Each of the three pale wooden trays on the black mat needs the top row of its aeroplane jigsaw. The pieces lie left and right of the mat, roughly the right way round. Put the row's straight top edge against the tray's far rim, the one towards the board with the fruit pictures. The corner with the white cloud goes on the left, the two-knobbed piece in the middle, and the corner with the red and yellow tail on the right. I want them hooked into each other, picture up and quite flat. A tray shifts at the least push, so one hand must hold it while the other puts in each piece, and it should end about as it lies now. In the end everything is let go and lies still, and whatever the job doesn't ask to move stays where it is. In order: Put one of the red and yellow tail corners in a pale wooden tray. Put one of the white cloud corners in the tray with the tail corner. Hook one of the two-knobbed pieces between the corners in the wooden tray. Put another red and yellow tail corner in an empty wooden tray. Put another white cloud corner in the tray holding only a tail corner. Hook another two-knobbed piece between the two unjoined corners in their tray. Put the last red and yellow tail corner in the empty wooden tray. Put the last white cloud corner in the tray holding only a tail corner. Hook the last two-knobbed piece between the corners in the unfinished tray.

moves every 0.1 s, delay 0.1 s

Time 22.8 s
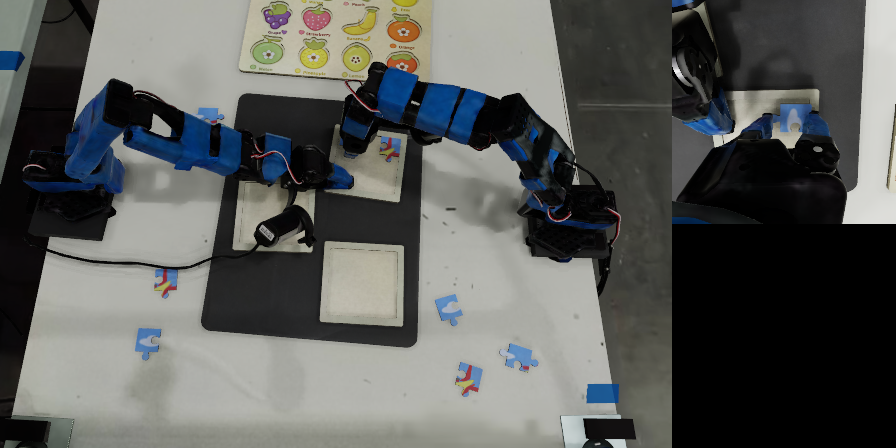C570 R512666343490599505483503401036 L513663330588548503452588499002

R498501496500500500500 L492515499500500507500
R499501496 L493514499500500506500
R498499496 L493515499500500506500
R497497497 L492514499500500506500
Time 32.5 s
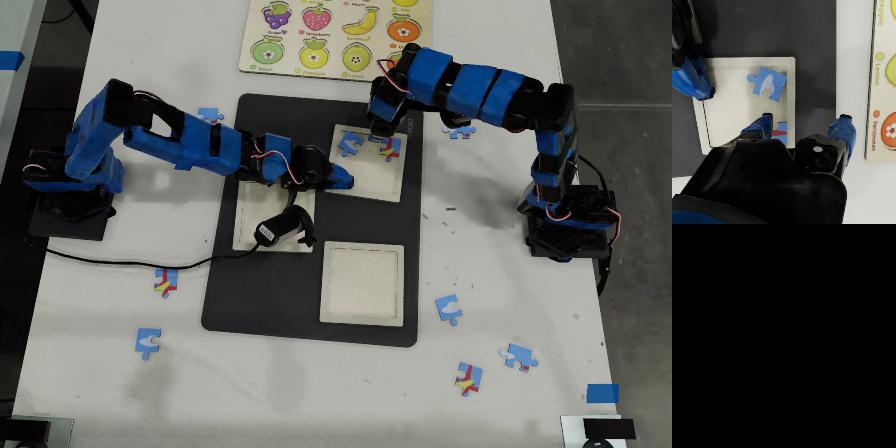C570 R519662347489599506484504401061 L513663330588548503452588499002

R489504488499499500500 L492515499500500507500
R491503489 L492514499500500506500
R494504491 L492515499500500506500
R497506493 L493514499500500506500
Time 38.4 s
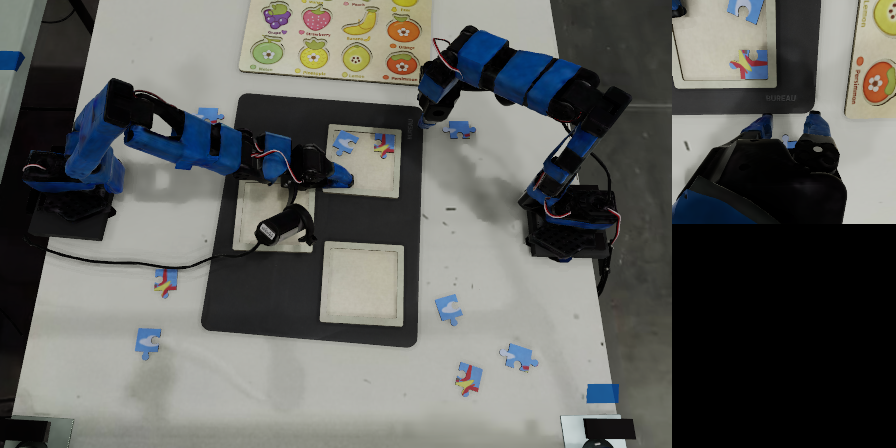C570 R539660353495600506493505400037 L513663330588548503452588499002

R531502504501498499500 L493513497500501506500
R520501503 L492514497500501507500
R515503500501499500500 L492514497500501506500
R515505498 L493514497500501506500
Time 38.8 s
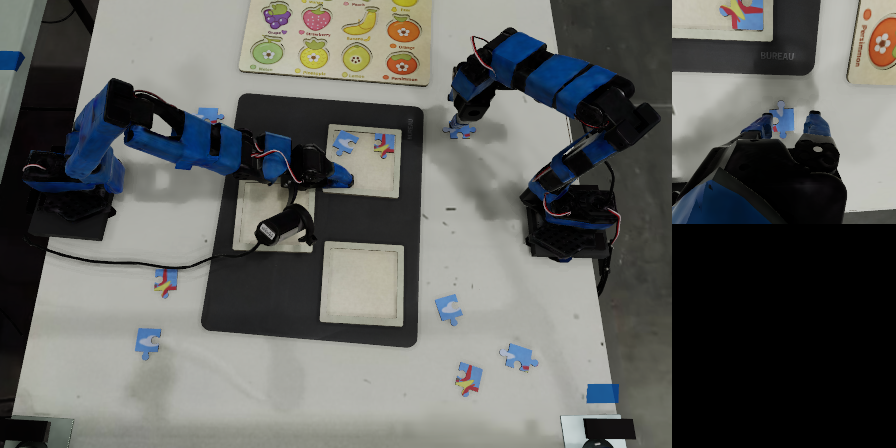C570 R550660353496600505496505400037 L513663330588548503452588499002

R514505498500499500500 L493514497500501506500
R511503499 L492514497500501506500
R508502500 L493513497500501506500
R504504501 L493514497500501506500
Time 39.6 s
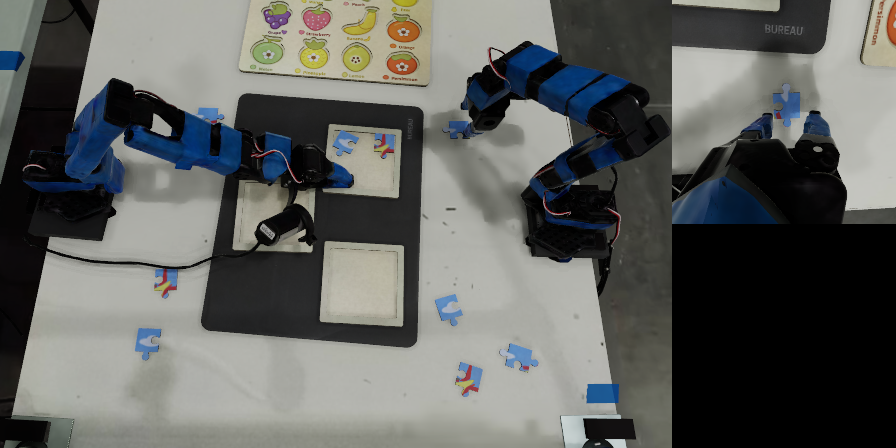C570 R555664351497600505498505400037 L513663330588548503452588499002

R502505500 L492514497500501506500
R502502501 L492514497500501506500
R501501502 L493514498500501506500
R501501501 L493514497500501506500
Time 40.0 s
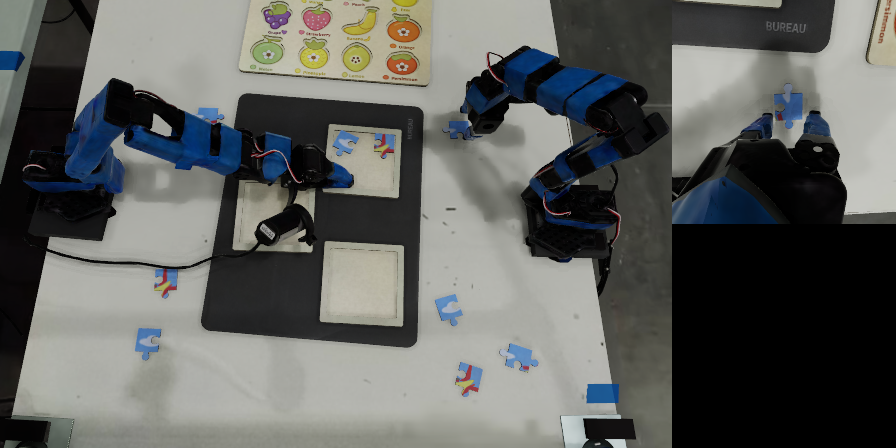C570 R555665351497600505498505400037 L513663330588548503452588499002

R501501501 L492514497500501506500
R501501502 L492514497500501506500
L493514497500501506500
L493513498500501506500
L492514497500501506500
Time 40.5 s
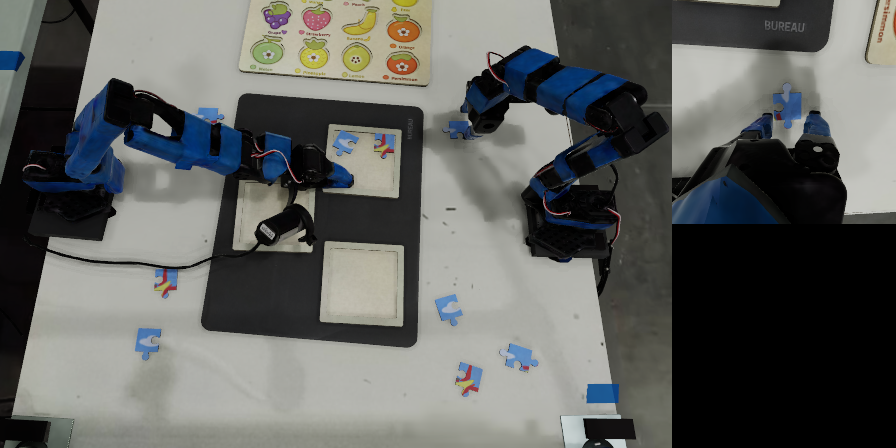C570 R555666351497600505498505400037 L513663330588548503452588499002

L492514497500501506500
R489492504500500500525 L493514497500501506500
R478484508500500501525 L493514498500501506500
R467485504502500502516 L492514497500501506500
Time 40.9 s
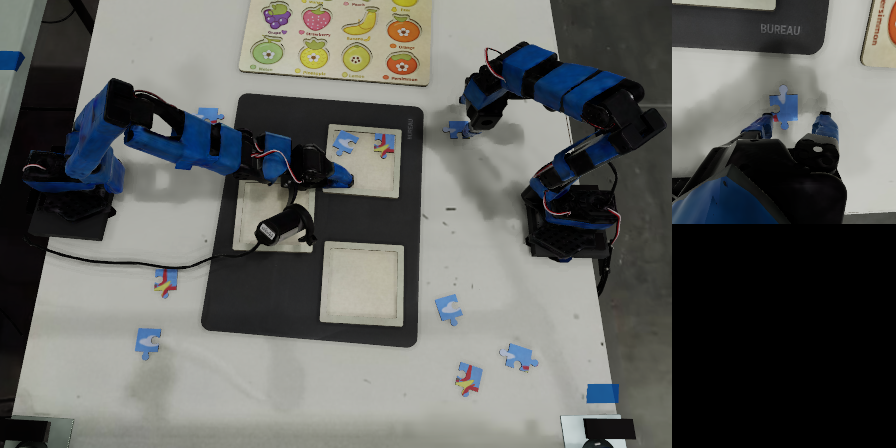C570 R554664353497600505497505400052 L513663330588548503452588499002

R462491495501500503500 L493513497500501506500
R465494492 L493514497500501506500
R464496491501499502500 L492514497500501506500
R463498490501500503500 L492514497500501506500
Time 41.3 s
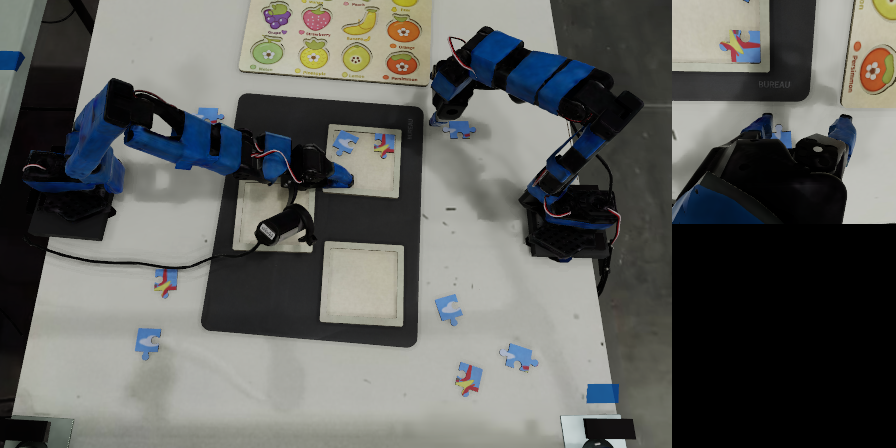C570 R540660354493599507494507400061 L513663330588548503452588499002

R464499488500499503500 L492514497500501507500
R465500486500500502500 L493514497500501506500
R465501483499499502500 L493514497500501506500
R469501483500499502500 L492514497500501507500
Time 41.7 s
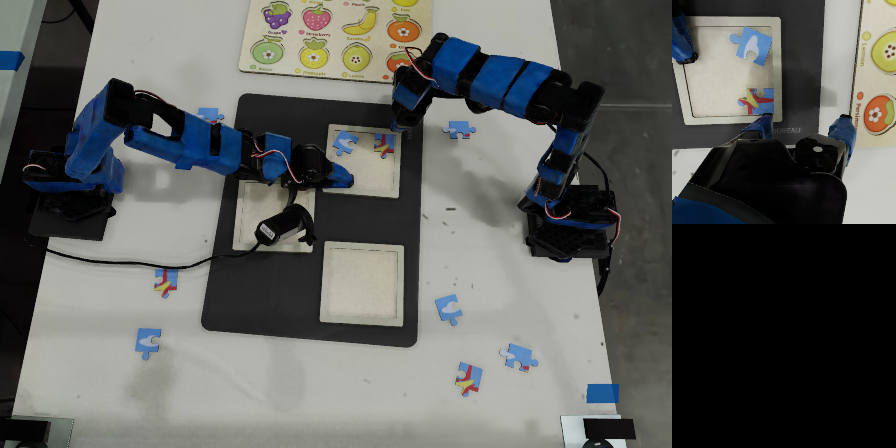C570 R524661350489599508491507401061 L513663330588548503452588499002

R479501487 L492514497500501506500
R483503487500499501500 L493514497500501506500
R484504487500500502500 L493514497500501506500
R486504486 L493513497500501506500
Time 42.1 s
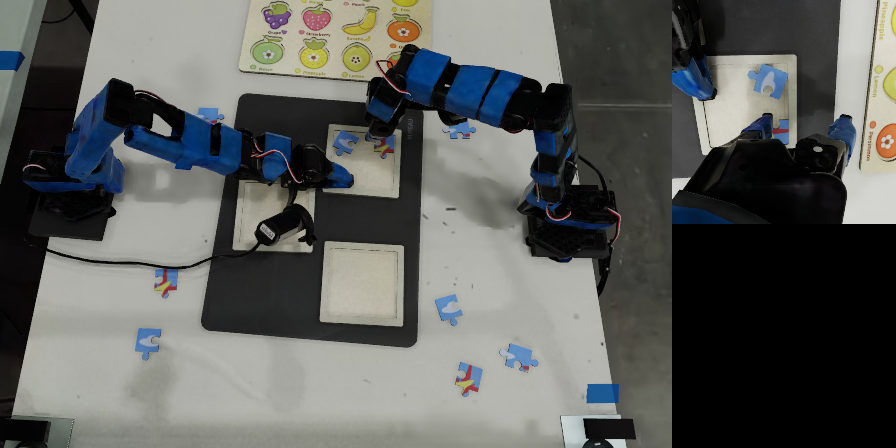C570 R518662348487599507490506401061 L513663330588548503452588499002

R488503488 L493514497500501506500
R489502489 L492514497500501507500
R493503492 L492514497500501507500
R496505493 L492514497500501506500
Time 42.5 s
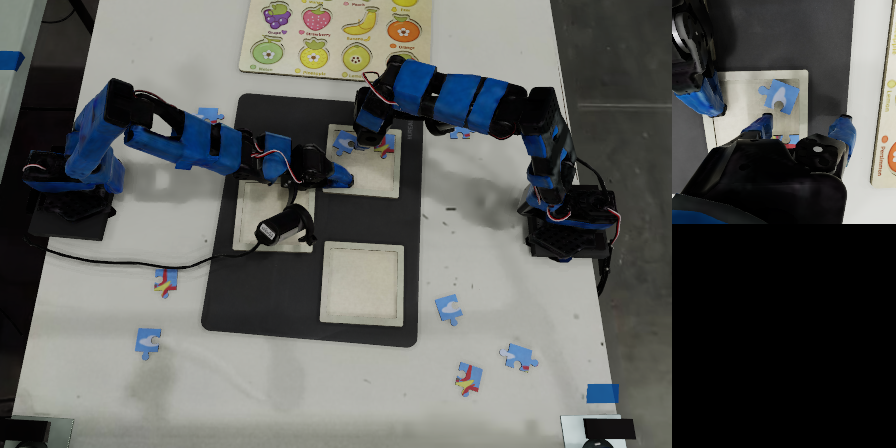C570 R515664346486599507490506401061 L513663330588548503452588499002

R497506493 L492514497500501506500
R497507493 L493514497500501506500
R498506493 L492514497500501507500
R497502493 L492514497500501506500
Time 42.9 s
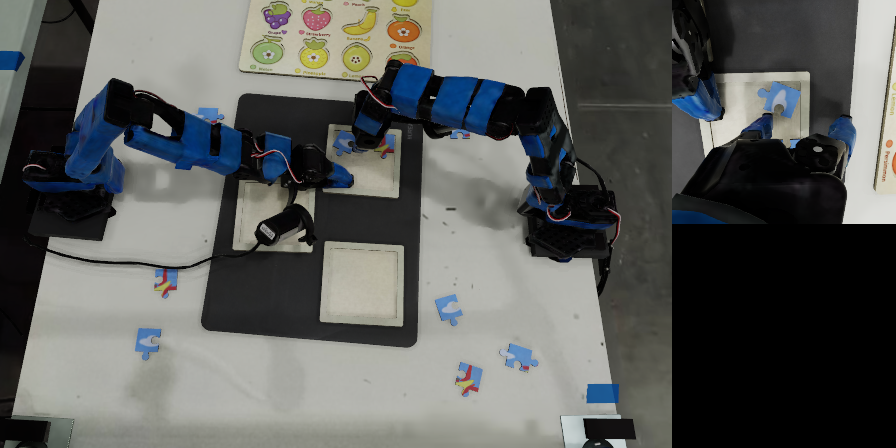C570 R514666346486599507490506401061 L513663330588548503452588499002

R497500493 L493514497500501506500
R497500493 L493514497500501506500
R497499493 L492514497500501506500
R497499493 L492514497500501507500
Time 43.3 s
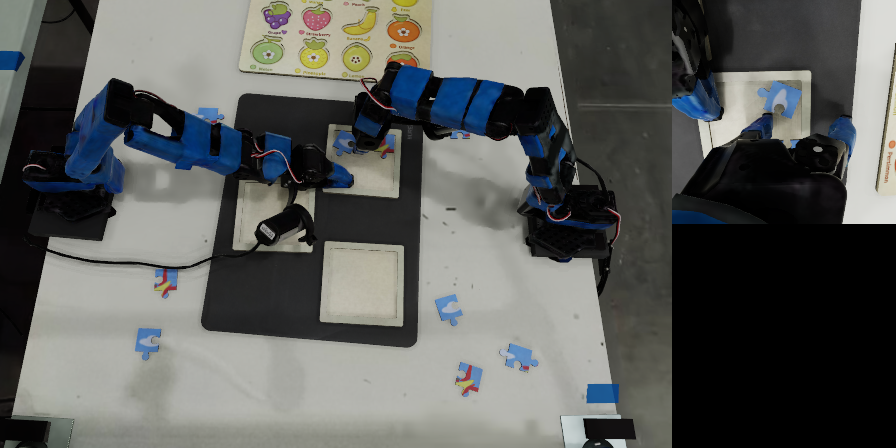C570 R514667345486599507490506401061 L513663330588548503452588499002

R498499496 L493514497500501506500
R499499498 L493514497500501506500
L492514497500501506500
L492514497500501506500
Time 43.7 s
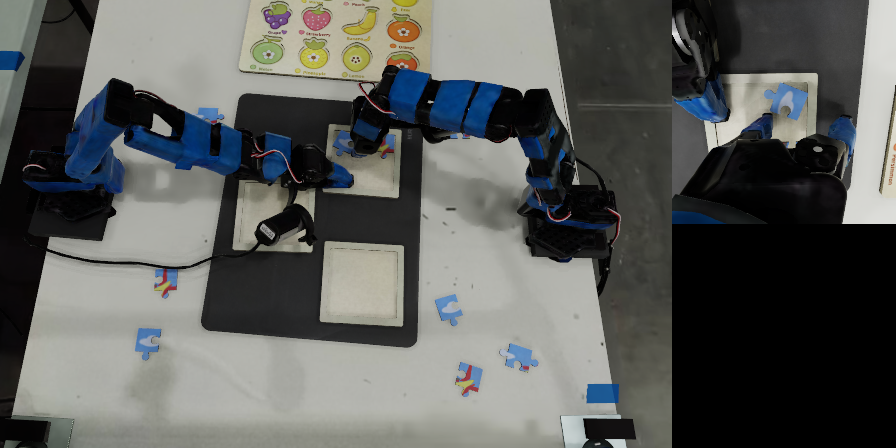C570 R514667344486599507491506401061 L513663330588548503452588499002

R500505502 L493513497500501506500
R501511504 L493514497500501506500
R501508504 L492514497500501506500
R502503504 L492514497500501506500
R498503507 L492515498500501507500
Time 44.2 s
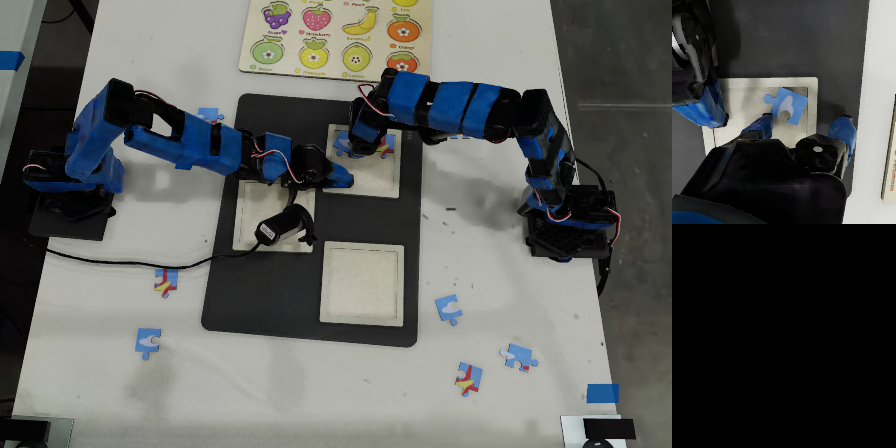C570 R513668345484598508491506401061 L513663330588548503452588499002

R495504510 L493514497500501506500
R495504510 L492514497500501506500
R495504510 L492514497500501506500
R498503511501501502500 L492514497500501507500
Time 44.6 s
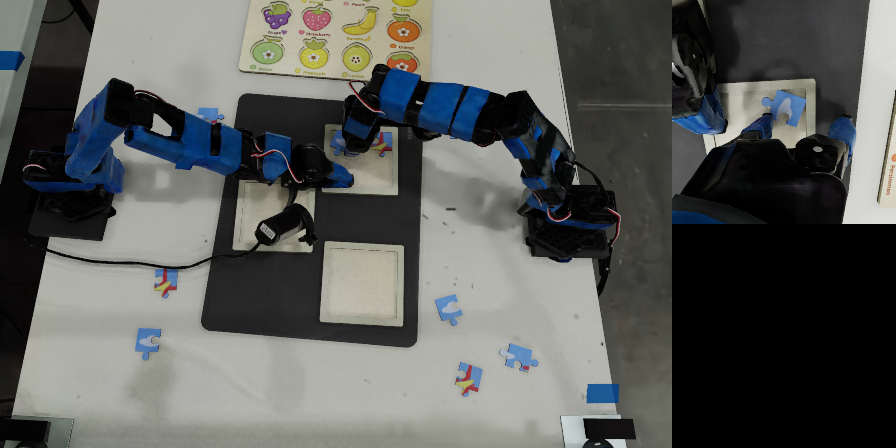C570 R511668345487599506491505401061 L513663330588548503452588499002

R500502511 L492514496500501507500
R501502510 L492514496500501507500
R501502510 L492514496500501506500
R502500503 L493513496500501506500
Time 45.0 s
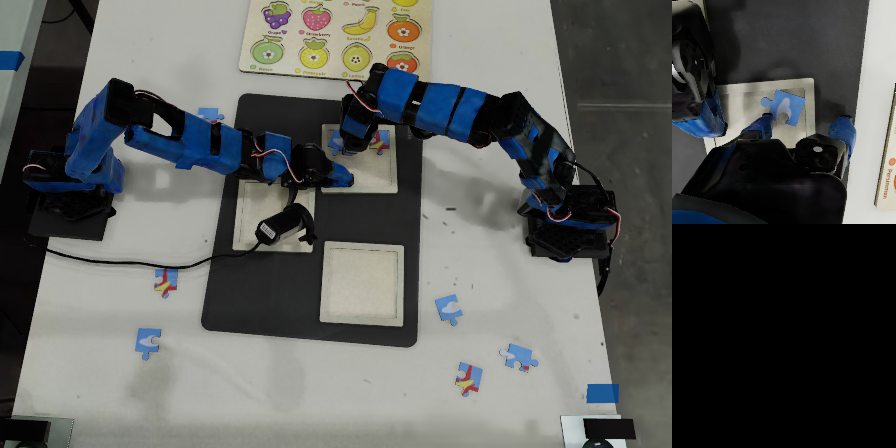C570 R510668346486599507493506400061 L513663330588548503452588499002

R501497496 L492514496500501507500
R515496497 L492514496500501507500
R531495500 L493513497500501506500
R533495502 L494511497500501505500
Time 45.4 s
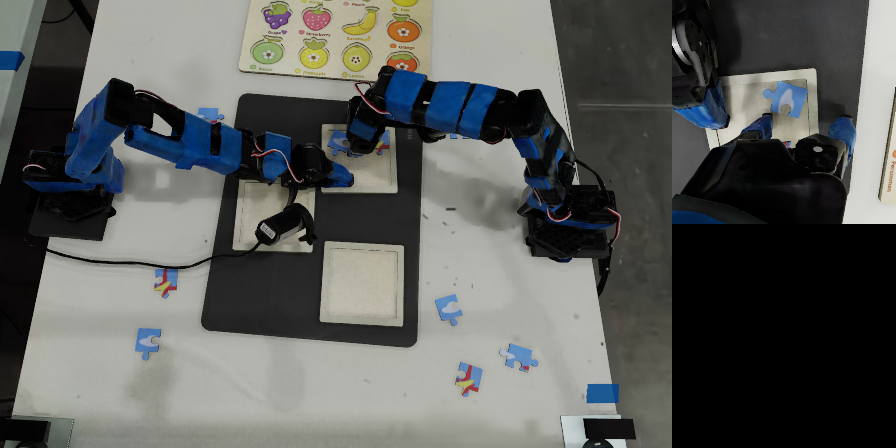C570 R516667343485599507492506401061 L513663330588548503452588499002

R519505505 L494511497500501505500
R508514507500502499500 L494511497500501505500
R505508507500502499500 L494512497500501505500
R504500507501502500500 L494511497500501505500
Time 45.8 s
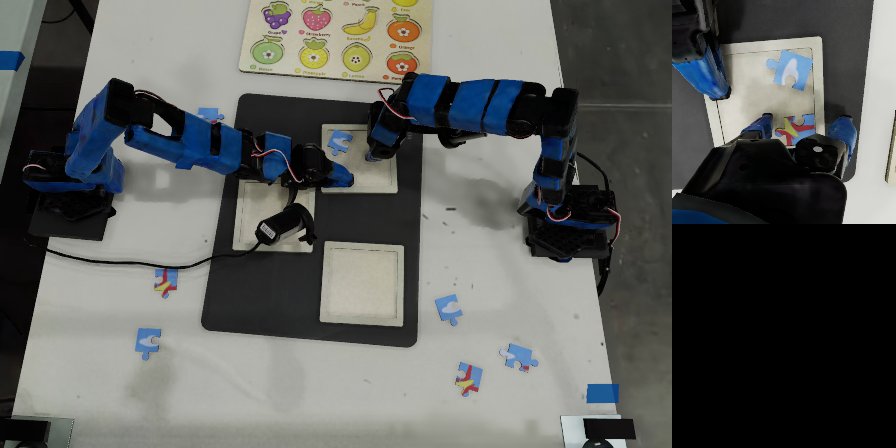C570 R519668343484598508492507401061 L513663330588548503452588499002

R509501510 L494511497500501505500
R513502512 L494511497500501505500
R512502510 L494511497500501505500
R510502507 L494511497500501505500
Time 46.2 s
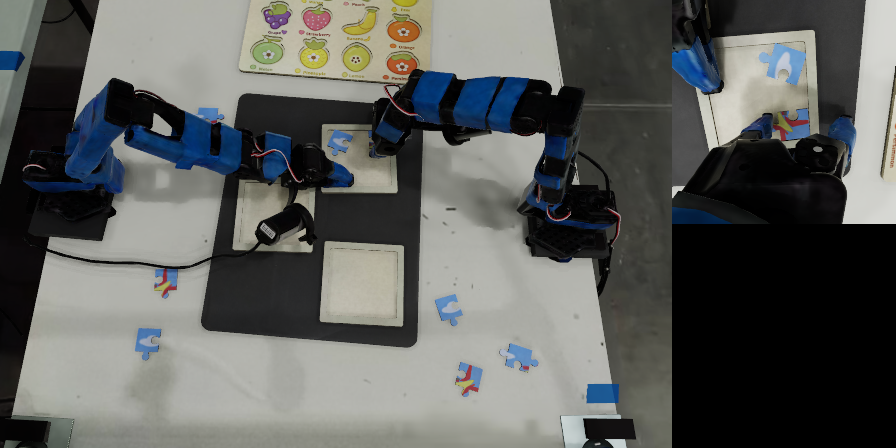C570 R521668345484598509491507401061 L513663330588548503452588499002

R508503508 L494511497500501505500
R507504509499502497500 L494511497500501505500
R507504509499502497500 L494511497500501505500
R507504509499503498500 L494511497500501505500
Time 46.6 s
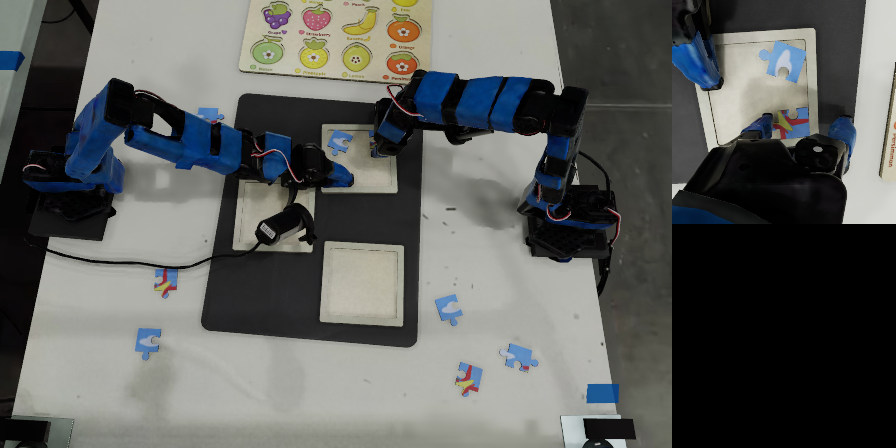C570 R521668345483598509493508401061 L513663330588548503452588499002

R506501502499503498500 L494511497500501505500
R504499498499502498500 L494511497500501505500
R502498498 L494511497500501505500
R502490499499502499500 L494511497500501505500
R501482502 L494511497500501505500
